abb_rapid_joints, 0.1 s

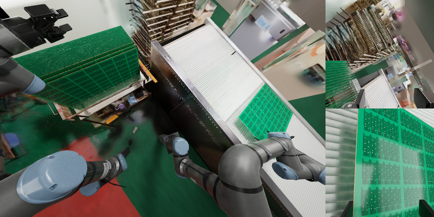R joints -192 -98 -94 -61 122 -122, -120 -898 85, 47 -36 -81, 28 -81 52, 88. L joints -77 -106 -82 -13 22 -41, 705 76 345, 55 -82 -13, -35 -37 86, 70. Camera 182 -100 674, 18 -23 -96, -32 -93 16
T_ROB_R: MoveAbsJ [-192.5,-98.3,-93.6,-61.2,122.4,-122.3], vmax, fine, tool0;
T_ROB_R: g_MoveTo 87.6;
T_ROB_L: MoveAbsJ [-77.0,-105.9,-81.8,-13.2,22.4,-41.2], vmax, fine, tool0;
T_ROB_L: g_MoveTo 70.4;

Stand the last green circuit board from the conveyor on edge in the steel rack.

T_ROB_R: MoveAbsJ [-192.0,-93.9,-100.4,-46.9,121.3,-118.1], vmax, fine, tool0;
T_ROB_R: g_MoveTo 87.3;
T_ROB_L: MoveAbsJ [-78.5,-107.6,-82.2,-1.8,26.7,-57.0], vmax, fine, tool0;
T_ROB_L: g_MoveTo 70.3;
